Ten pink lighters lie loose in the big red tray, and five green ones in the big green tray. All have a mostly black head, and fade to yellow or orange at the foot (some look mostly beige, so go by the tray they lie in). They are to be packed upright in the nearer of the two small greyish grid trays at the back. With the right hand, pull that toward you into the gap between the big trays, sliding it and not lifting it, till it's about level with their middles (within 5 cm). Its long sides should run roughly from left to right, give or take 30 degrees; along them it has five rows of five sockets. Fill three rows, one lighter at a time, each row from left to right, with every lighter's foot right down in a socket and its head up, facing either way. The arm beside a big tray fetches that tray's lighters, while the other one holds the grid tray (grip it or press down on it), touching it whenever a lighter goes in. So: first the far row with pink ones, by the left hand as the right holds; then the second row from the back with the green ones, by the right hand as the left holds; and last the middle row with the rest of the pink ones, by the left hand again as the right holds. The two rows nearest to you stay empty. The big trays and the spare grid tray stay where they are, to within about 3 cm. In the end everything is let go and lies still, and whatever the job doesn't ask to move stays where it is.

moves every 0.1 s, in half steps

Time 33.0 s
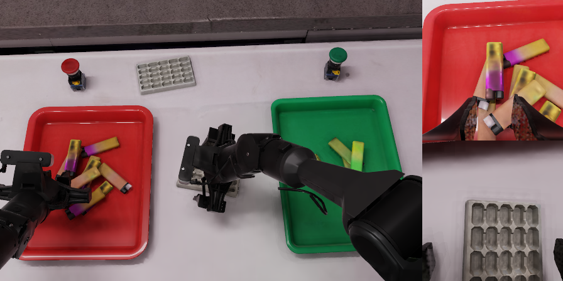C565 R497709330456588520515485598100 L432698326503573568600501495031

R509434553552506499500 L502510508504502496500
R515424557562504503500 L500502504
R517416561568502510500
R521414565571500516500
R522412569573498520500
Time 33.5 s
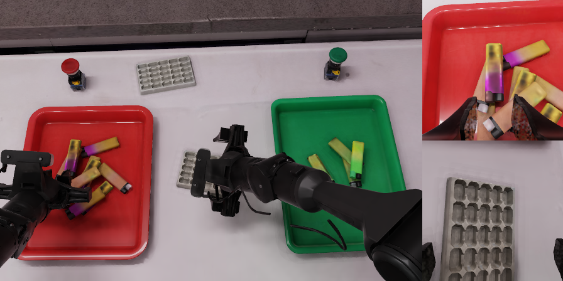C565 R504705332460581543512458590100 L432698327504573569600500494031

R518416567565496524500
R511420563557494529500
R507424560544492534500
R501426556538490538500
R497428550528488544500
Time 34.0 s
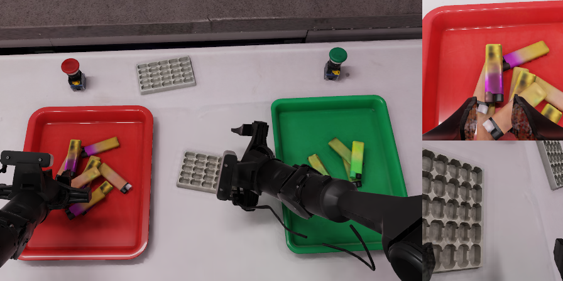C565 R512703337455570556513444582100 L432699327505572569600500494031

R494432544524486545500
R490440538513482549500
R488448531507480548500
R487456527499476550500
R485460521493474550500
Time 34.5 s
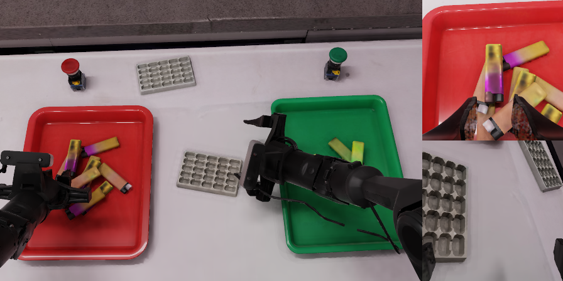C565 R517703341439560551519449584100 L432699327505572569600500494031

R483460523487470549500
R481458521485466547500
R481460515482462543500
R481462509480460539500
R480460505486466533500
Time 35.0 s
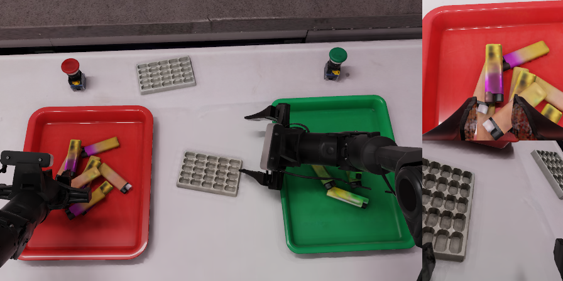C565 R518705344422556530512467594100 L432699327505572569600500494031

R480462501489470527500
R482464499489472523500
R484466501487472523500
R486464501489476521500
R486458499493482522500
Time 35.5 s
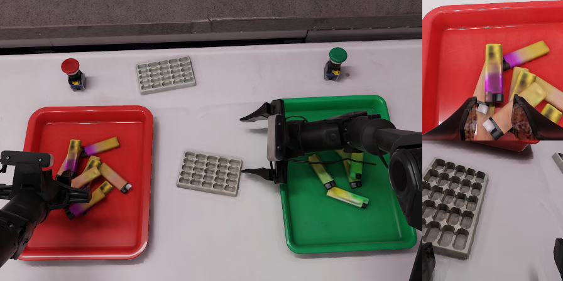C565 R517708344418555514500476597100 L432699327505572569600500494031

R486454497497488520500
R486452499501492520500
R486452501501492520500
R486452501501492520500
R488458497501494518500
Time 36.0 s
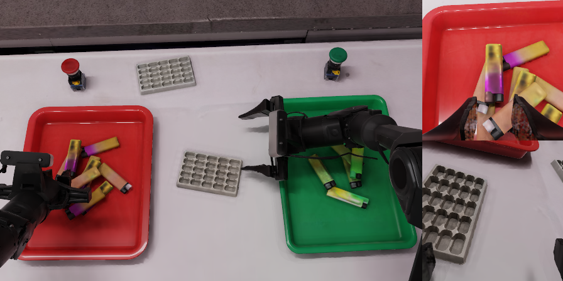C565 R517705345416553512499476597100 L432699327505572569600500494031

R488468493499494514500
R490478491499494512500
R492482496500496508500
R496490498
R498496502
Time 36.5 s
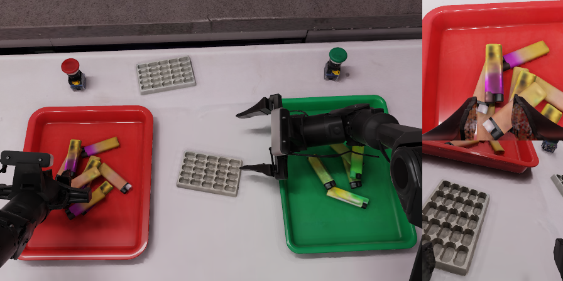C565 R516702344413548509497477597100 L432699327505572569600500494031

hold
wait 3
R498506500 L502506506
R496512500500498500500 L503510514502500500500
R496518500 L503512520
R494522500500496498500 L503508526506502500500
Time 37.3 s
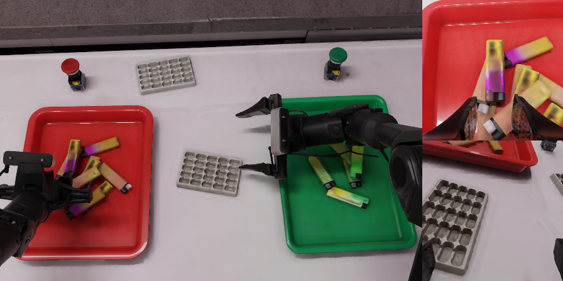C565 R516703345413548509497477597100 L432702327504573568600500494031

R492524500502494498500 L504506528506500498500
R492524500502494498500 L504504530508500498500
R492522498502494498500 L504504530508500498500
R494520498 L504504530508500500500
R494518496 L504504530508502500500
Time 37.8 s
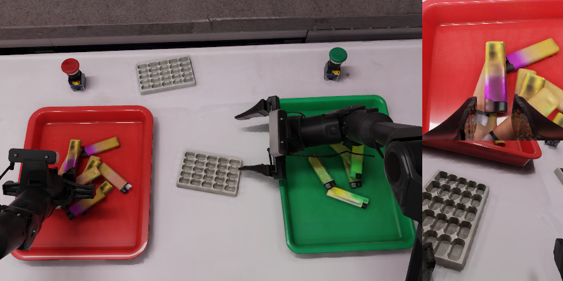C565 R515707345413548508496477597100 L432705331505572569600499494031

R494518496 L504504530508502500500
R494516496 L505504526506502500500
R496516496 L505502524
R496514496 L505500520
R496514496 L505500520504500502500
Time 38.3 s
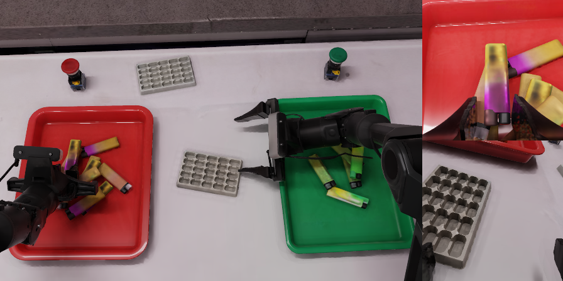C565 R515709345413548508496477597100 L433709334505572569600499494031

R496514496 L505504516
R496516496 L505506514
R496516496 L505504510
R498514496 L506502504
R498514494 L506500500
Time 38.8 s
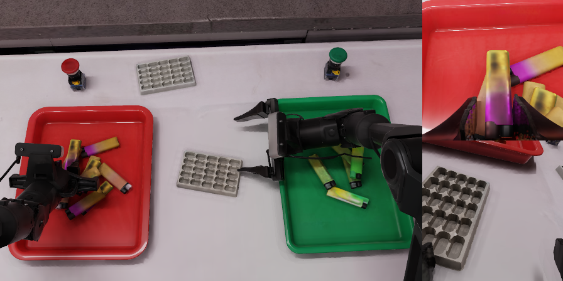C565 R515709346412547508496477597100 L432709336504571571600499494031

R498514494 L506500500
R498516494 L506500500
R498514494 L506500500
R498514496 L504500500
R498514496
R500512496
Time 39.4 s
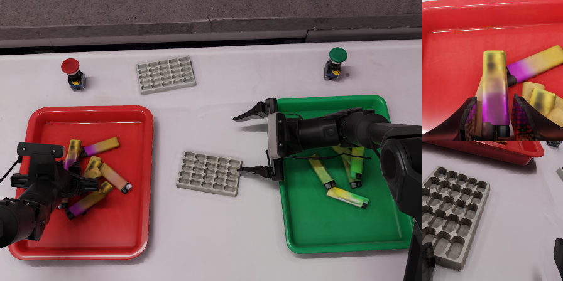C565 R515709345412547507495476597100 L433709336505571571600500493031

R500512496
R502512496
R502512496
R502510496
R502512496
R502512496
R502512496
R502512496
R500512496
R502512496 L500500500500500500493
R502512496 L500500500498500500493
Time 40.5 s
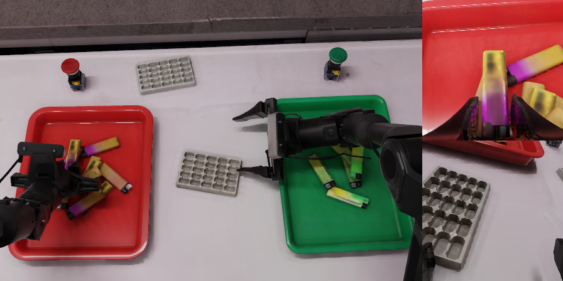C565 R515709345412547507495476597100 L433709336505571570600500493027

R502512496 L500500500498500500486
R502512496 L500500500500500498486
R502512496 L500500498500500498487
R502512496 L500500498500500498493
R502512496 L500500498500500500493
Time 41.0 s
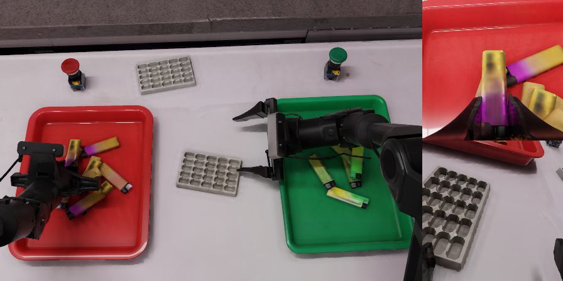C565 R515709345412547507495476597100 L433710336505571570600500493022

R502512496 L500492498500500500493
R502512496 L500484498
R502512496 L500476498
R502512496 L500470502
R502512496 L506458506508512508490
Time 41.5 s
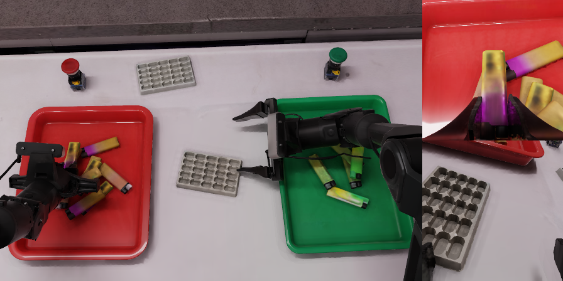C565 R515709345412547507495476597100 L433708334505573568600500493022

R502512496 L509448511511522519490
R502512496 L515446513513532527490
R502512496 L517452513510538533490
R502512496 L521458513510540535490
R502512496 L525460511508540534490
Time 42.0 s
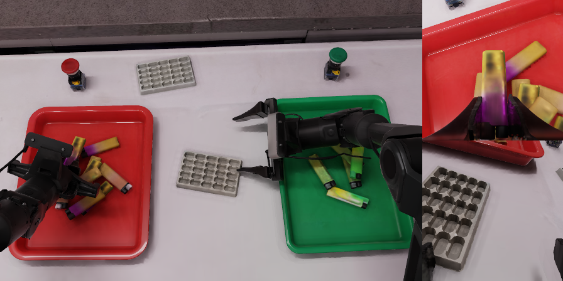C565 R515709345412547507495476597100 L436702335507573568594517472022

R502512496 L527462511510540535490
R502512496 L529462512510540535490
R502512496 L531464512510542535490
R502512496 L531464512510540535490
R502512496 L533464512510540533490
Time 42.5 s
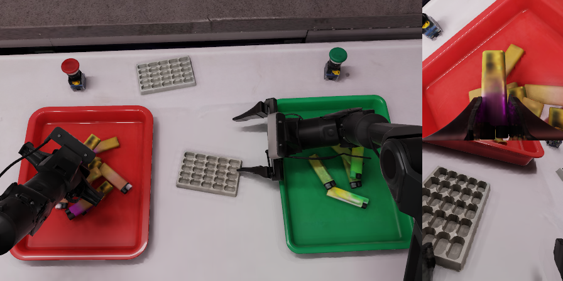C565 R515709345412547507495476597100 L441698335510573568577537448022

R502512496 L536464510510540533490
R502512496 L538466510510540533490
R502512496 L538466508510540535490
R502512496 L538466508510540533490
R502512496 L540468508510540533490
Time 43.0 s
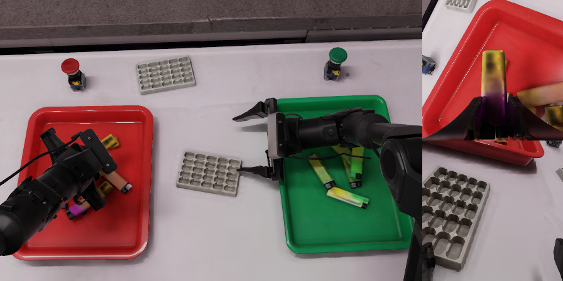C565 R515709345412547507495476597100 L448694335512574567551553432022

R502512496 L540468508512540533490
R502512496 L542468508512540533490
R502512496 L542470508512540533490
R502512496 L542470506510540533490
R502512496 L542472506510540533490
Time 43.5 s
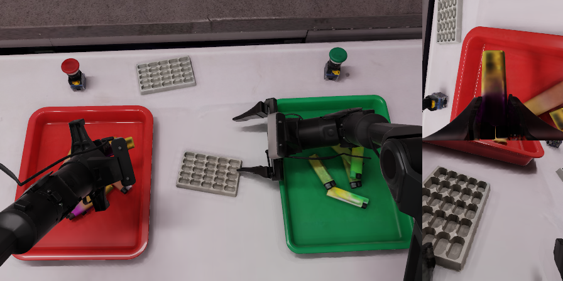C565 R515709345412547507495476597100 L456691336515574566517564425022

R502512496 L542472506510540533490
R502512496 L544474506510540533490
R502512496 L544476504508538530490
R502512496 L544480502508538530490
R502512496 L544482502508536530490
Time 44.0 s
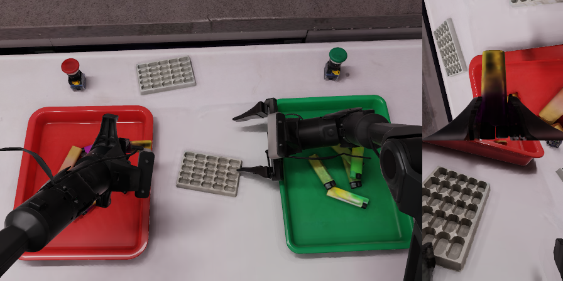C565 R515709345412547507495476597100 L464688336518574565482567428022

R502512496 L544486502508536532490
R502512496 L542486504508536534490
R502512496 L542488504510538535490
R502512496 L540488504510538535490
R502512496 L540488504512538537490
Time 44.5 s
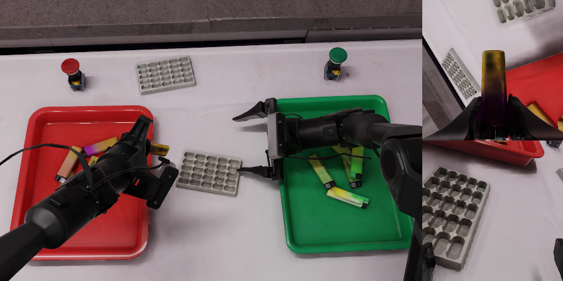C565 R515709345412547507495476597100 L473687336519575564451563440022

R502512496 L540490504512536537490
R502512496 L538490506512536537490
R502512496 L536490506512536539490
R502512496 L534490506512534539490
R502512496 L534490504514534539490
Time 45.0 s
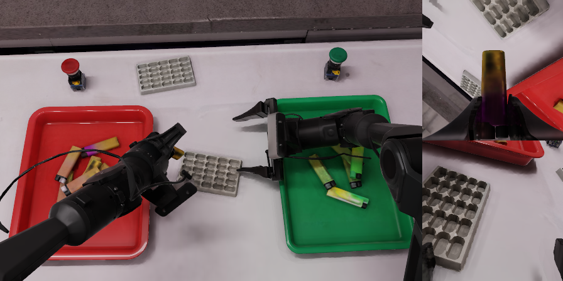C565 R515709345412547507495476597100 L482686336518575564424552460022

R502512496 L532490506514534541490
R502512496 L530492506516532541490
R502512496 L526492507516532543490
R502512496 L522492507516530543490
R502512496 L520492509516530543490
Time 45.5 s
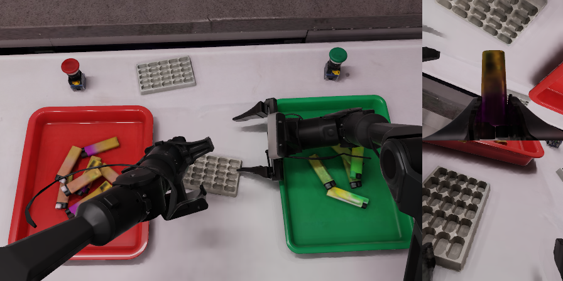C565 R515709345412547507495476597100 L489687336516574565407533484022

R502512496 L517492511518528543490
R502512496 L513492511518528545490
R502512496 L511492513519528547490
R502512496 L507490514519526547490
R502510496 L501490516519524547490
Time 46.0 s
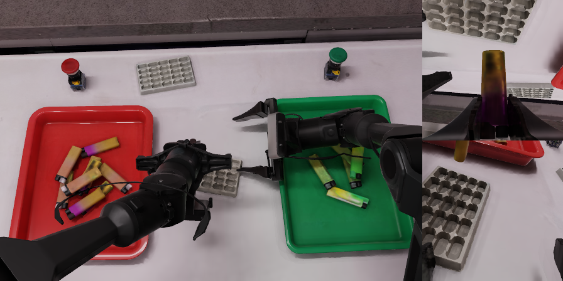C565 R515709345412547507495476597100 L495690336513573568401510508022

R502512496 L495486514516514535490
R502512496 L491486516514510529490
R502512496 L489488517513506527490
R502512496 L489490521512506529490
R502512496 L489490521512506529490
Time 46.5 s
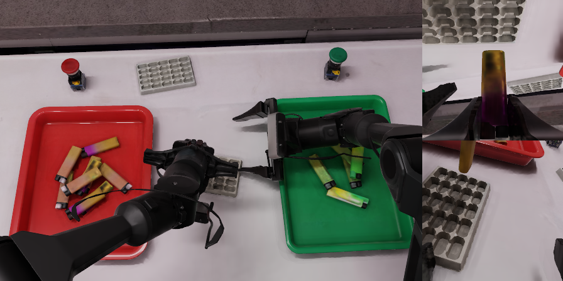C565 R515709345412547507495476597100 L497692337509572569402495518022

R502512496 L487484517513502523490
R502512496 L485480515511500517490
R502512496 L483476513511496513490
R502512496 L481474513511496511490
R502512496 L481474513509496511490
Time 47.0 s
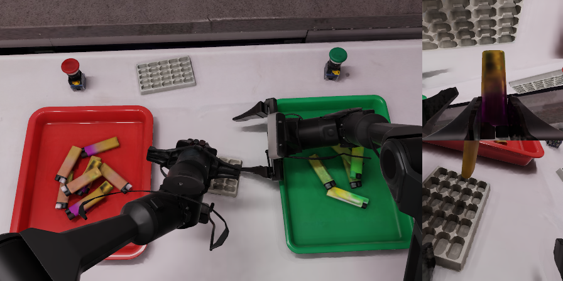C565 R515709345412547507495476597100 L498693338508571570403491521022

R502512496 L481474513510494509490
R502512496 L483478511508496508490
R502512496 L488482507506496506490
R502512496 L492486504
R502512496 L496490502
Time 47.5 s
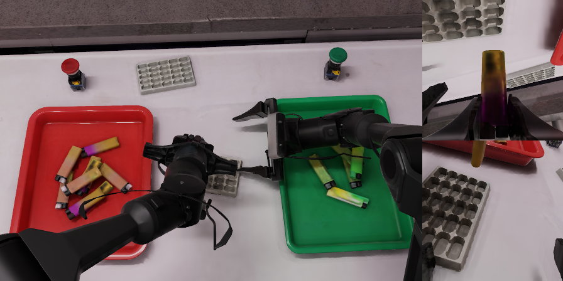C565 R515709345412547507495476597100 L495691339503569572403486518022

R502512496 L498494500
R502512496
R502512496
R502512496
R502512496
R502512496 L500516502498500500490
R502512496 L500528504496500500490
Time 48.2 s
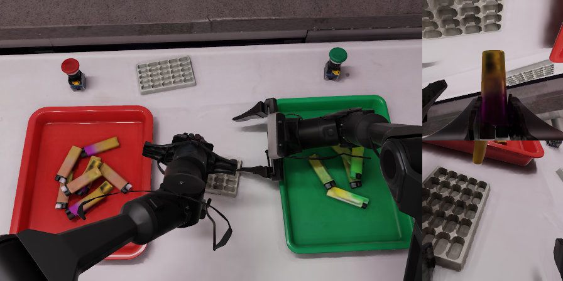C565 R515709345412547507495476597100 L495690340503569573403485518022

R502512496 L500536504494500500490
R502512496 L500542504494500500490
R502512496 L500542504
R502512496 L498538506
R502512496 L496532506
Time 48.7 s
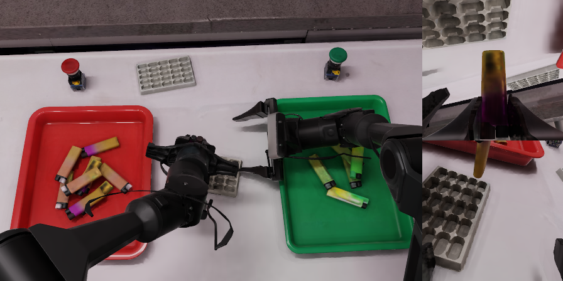C565 R515709345412547507495476597100 L496694340504569572403485520022

R502512496 L492532506
R502512496 L490530507
R502512496 L487532509
R502512496 L488528507
R502512496 L490526503
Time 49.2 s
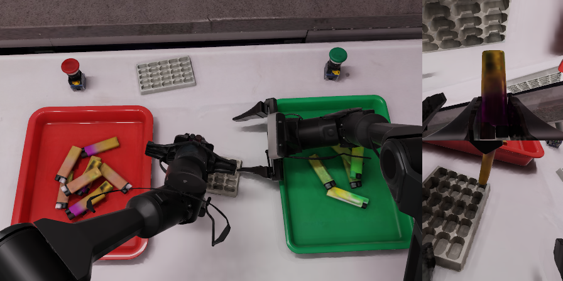C565 R515709345412547507495476597100 L496696342504569572403485520022

R502512496 L492522500
R502512496 L492520498
R502512496 L492520498
R502512496 L492520498
R502512496 L494516498
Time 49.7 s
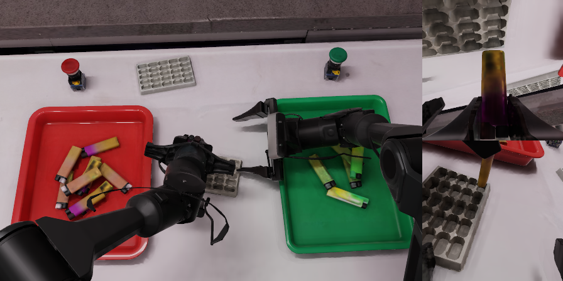C565 R515709345412547507495476597100 L495698342504570571403485520022

R502512496 L496510500
R502512496 L498504500
R502512496
R502512496
R502512496
R502512496
R502512496
R502512496 L498506500
R502512496 L494510500
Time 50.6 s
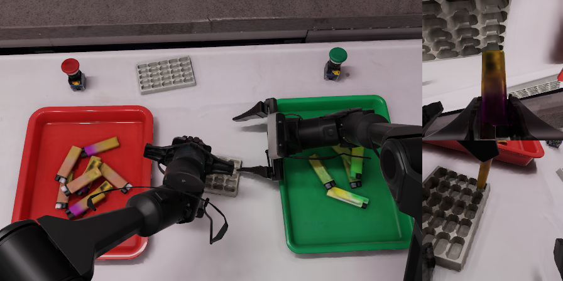C565 R515709345412547507495476597100 L494699342504571571403486519022

R502512496 L496512500
R502512496 L498510500
R502512496 L502508500
R502512496 L506510498
R502512496 L508508496
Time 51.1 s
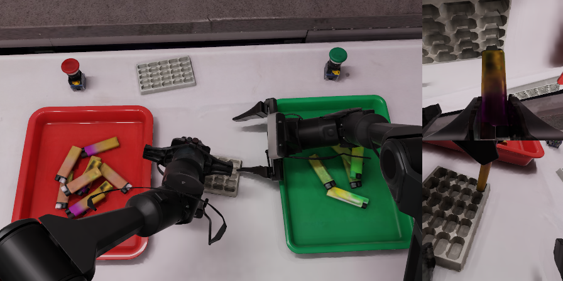C565 R514709345412547507495476597100 L494700342504570571403486519022

R502512496 L512508497
R502512496 L510504499
R504512498 L510502499
R504510498 L510498499
R504510498 L508498498
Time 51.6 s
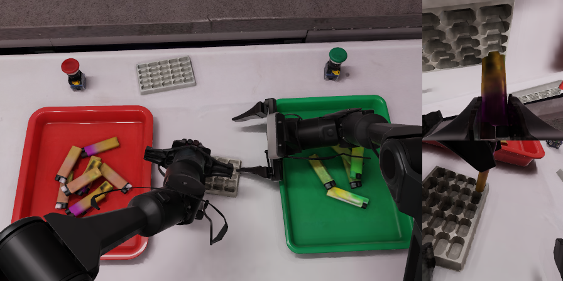C565 R514709345412547507495476597100 L494702342503571570403486519022

R504512498 L506500500
R504510498 L504504500
R504510498 L502506500
R504510498 L500506500
R504510498 L500504502
